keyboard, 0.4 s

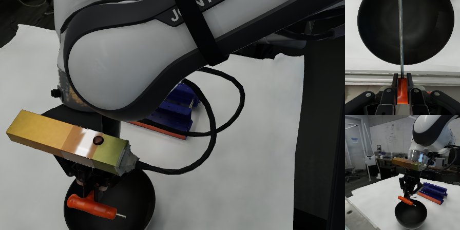R -127 465 215, -13 92 -36, 96 3 -27, 14. Camera 622, 0 78 63, 100 0 0

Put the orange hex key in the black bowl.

> a7 f35 s4 k1 x14
